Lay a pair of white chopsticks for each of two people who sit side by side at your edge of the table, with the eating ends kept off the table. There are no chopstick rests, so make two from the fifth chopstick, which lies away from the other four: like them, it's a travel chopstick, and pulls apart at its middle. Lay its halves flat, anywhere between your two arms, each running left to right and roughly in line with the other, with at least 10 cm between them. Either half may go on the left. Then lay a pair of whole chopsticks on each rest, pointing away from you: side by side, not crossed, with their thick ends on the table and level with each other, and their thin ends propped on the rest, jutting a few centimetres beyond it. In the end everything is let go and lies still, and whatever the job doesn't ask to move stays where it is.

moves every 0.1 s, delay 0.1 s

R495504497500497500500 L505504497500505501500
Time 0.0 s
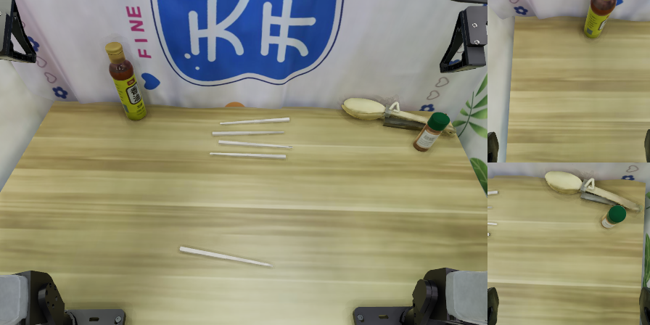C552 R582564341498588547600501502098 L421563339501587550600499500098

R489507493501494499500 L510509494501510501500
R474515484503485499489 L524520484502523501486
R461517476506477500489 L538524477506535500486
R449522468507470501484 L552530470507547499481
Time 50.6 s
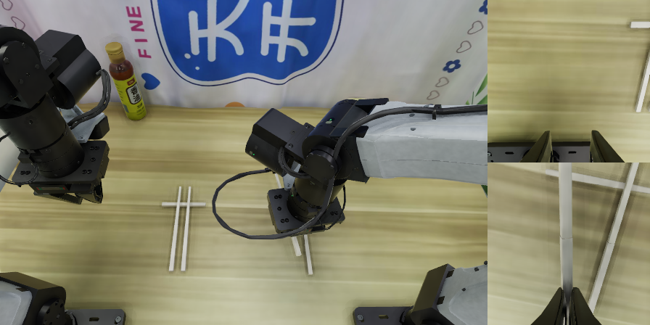C552 R524627308495600505599505515006 L444606311500600502600500503027

R512533492498512493495 L499498503
R515530491497507492495 L500499502
R516523492497504492495
R515519493498502492495
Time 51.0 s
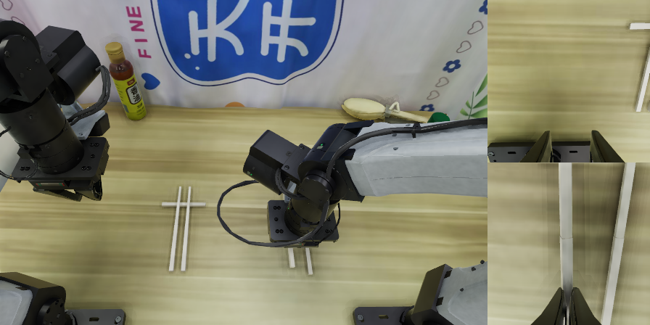C552 R524632307494600505600506503006 L444605312500600501600500502027

R514517493498501492495
R514516493498501492495
R514516493498501492495
R514516493498501492495
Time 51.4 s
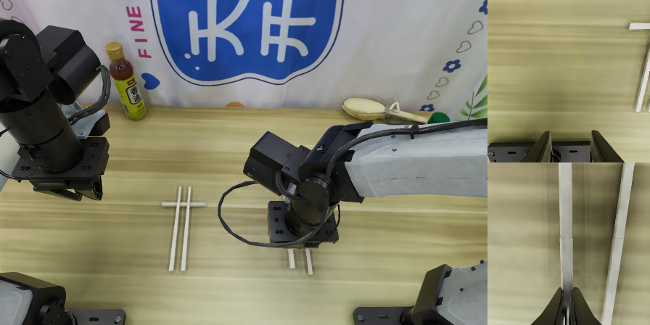C552 R524633306495600505600505502006 L444605312500600501600500502027

R512512495498501494495
R506506498499500497495
R503503499
R502502499
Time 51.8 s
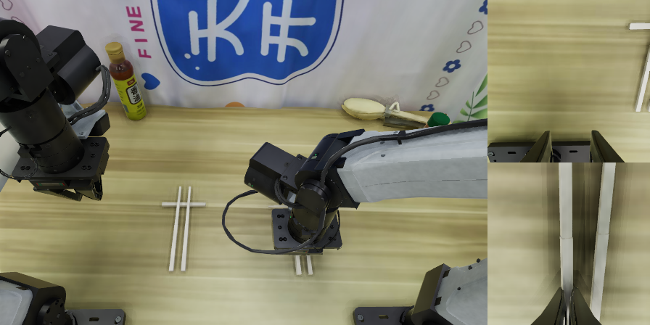C552 R527636305501600503600499501006 L444605312500600501600500502027

hold
hold
hold
R500500500500500500514
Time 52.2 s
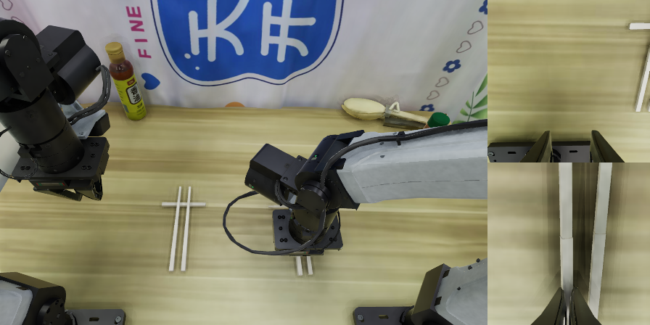C552 R528637305501600503600499501006 L444605312500600501600500502027

R500500500500500500510
R500500500500500500507
hold
hold
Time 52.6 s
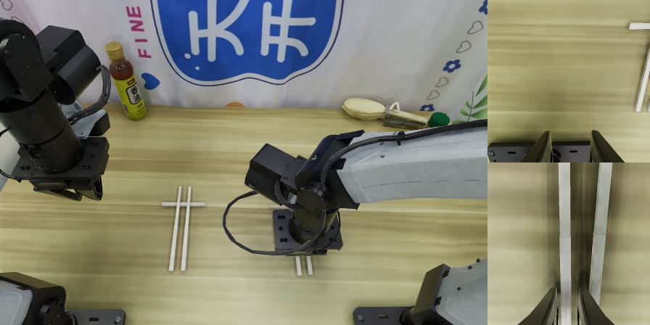C552 R528637305501600503600499501016 L444605312500600501600500502027

hold
R497494502502500503500
R495488504504500505500
R492478506507500509500
R489470508510500513500
R489467508510500514500
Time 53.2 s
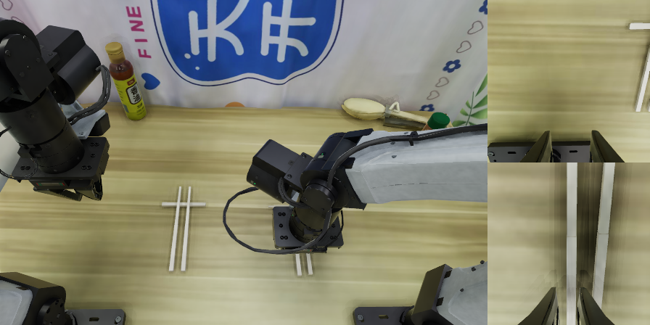C552 R526634306496600507600504501016 L444605312500600501600500502027

R491468506510500513500
R499473504506500508500
R506476504503500503500
R524471506499500497500
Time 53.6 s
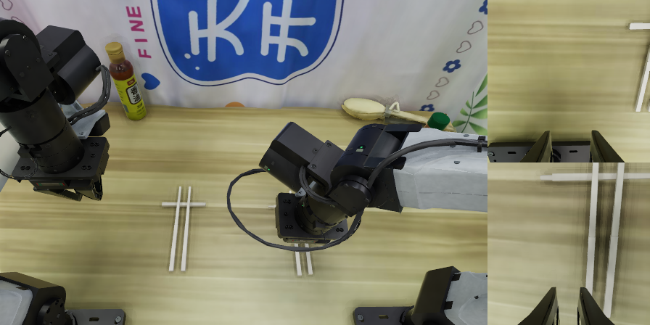C552 R525625307485598515599515502016 L444605312500600501600500502027

R534459511499500496500
R542451518498498497509
R548452520497496497509
R551461518495494497508
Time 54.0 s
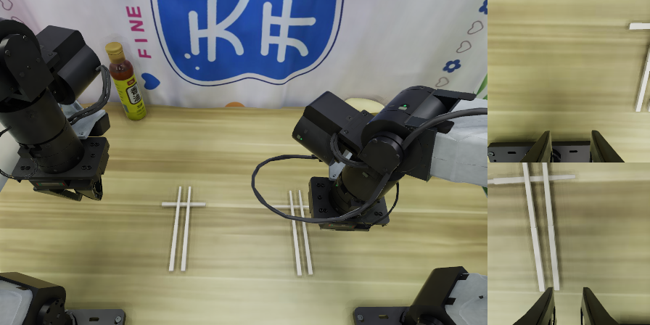C552 R540616309497600508600504496022 L444605312500600501600500502027

R550466516494492498500
R536474513496490500500
R522480511497490502500
R509487506499491503500
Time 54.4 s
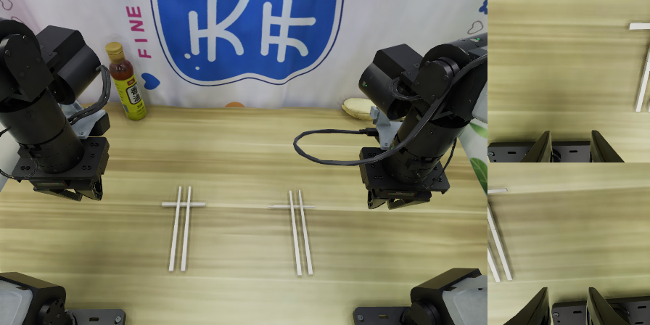C552 R557608313502600499600497495027 L444605312500600501600500502027

R502490505500493503500
R498491503502495503500
R497491503502498503500
R497491503502499503500
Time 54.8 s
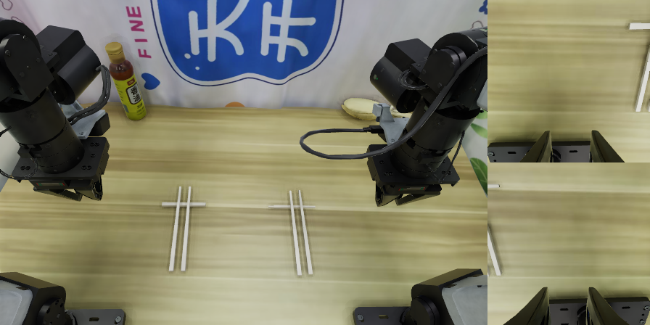C552 R559607313503600497600497501027 L444605312500600501600500502027

R497491503502499503500
R498492502501500503500
R499495501
R499497501
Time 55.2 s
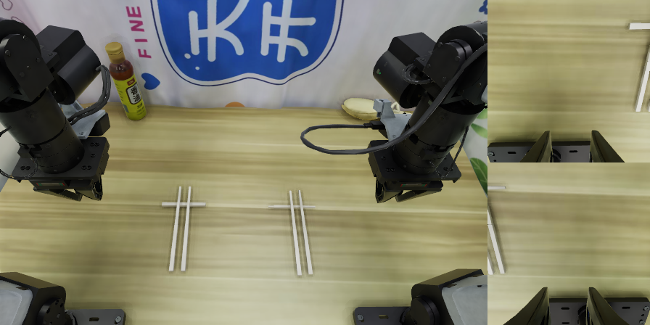C552 R559605314501600498600499502027 L444605312500600501600500502027

hold
hold
hold
hold
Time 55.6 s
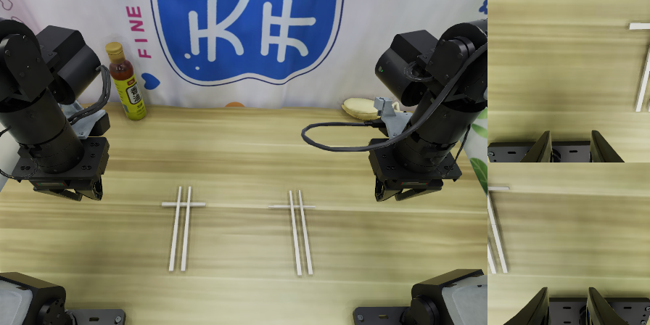C552 R559605314500600498600500502027 L444605312500600501600500502027

hold
hold
hold
hold
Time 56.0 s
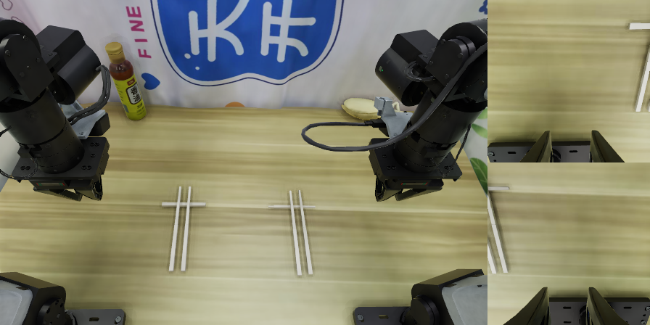C552 R559605314500600498600500501027 L444605312500600501600500502027

hold
hold
hold
hold
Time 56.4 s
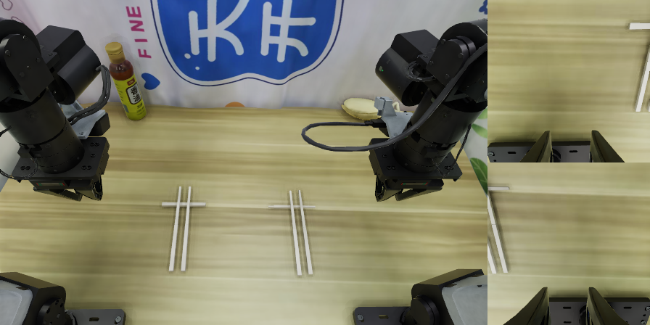C552 R559605314500600498600500501027 L444605312500600501600500502027

hold
hold
hold
hold
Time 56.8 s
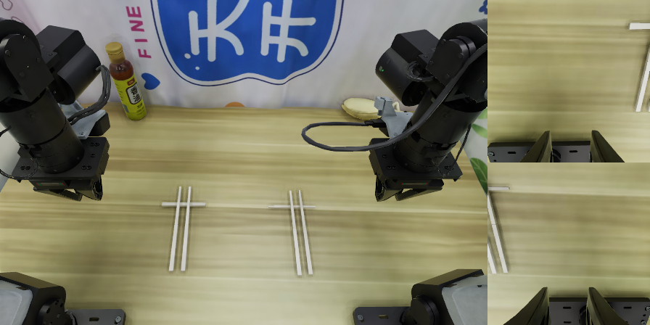C552 R559605314500600498600500501027 L444605312500600501600500502027

done
